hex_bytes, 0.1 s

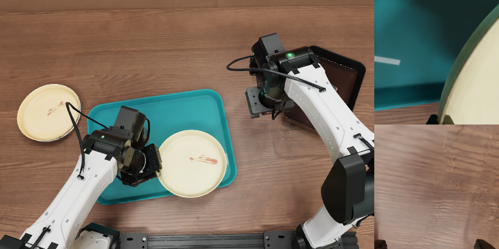R 189 769 310, 0 100 4, 99 0 17, 50. L -83 805 154, 40 91 -3, 87 -37 32, 3. Camera 900, -1 94 33, 100 1 0

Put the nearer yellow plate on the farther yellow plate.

80080080080080080078885B7907A180381B7D8FFF
